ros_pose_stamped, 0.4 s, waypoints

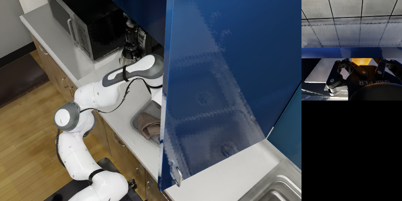R 668 37 718, 95 -3 31, 3 100 -1, 88. Camera -109 -461 1658, 35 43 -83, 77 -63 0
pose: {position: {x: 0.6682, y: 0.0372, z: 0.7176}, orientation: {x: 0.007, y: 0.588, z: -0.015, w: 0.809}}
gripper: {position: 0.0882}

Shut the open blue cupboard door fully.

pose: {position: {x: 0.5499, y: 0.0409, z: 0.7198}, orientation: {x: 0.009, y: 0.588, z: -0.014, w: 0.809}}
